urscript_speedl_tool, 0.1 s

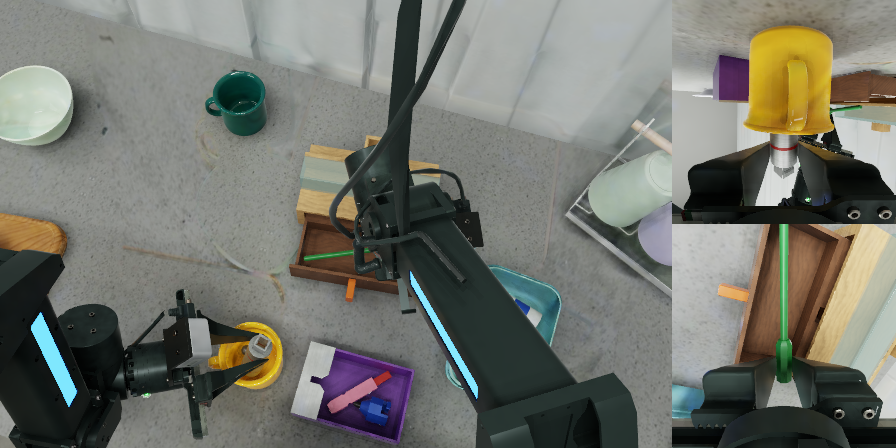R 79 707 266, 11 96 27, -12 -26 96, 16. L -94 683 126, 95 24 22, -23 3 97, 28. Camera 780, 0 92 39, 100 0 0

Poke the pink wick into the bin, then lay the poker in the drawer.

speedl(in_tool([0.001, 0.001, 0.029, 0.00, 0.00, 0.00]), a=5) # right
rq_move(255) # right
speedl(in_tool([0.000, 0.000, 0.000, 0.06, 0.01, -0.01]), a=5) # left
rq_move(130) # left
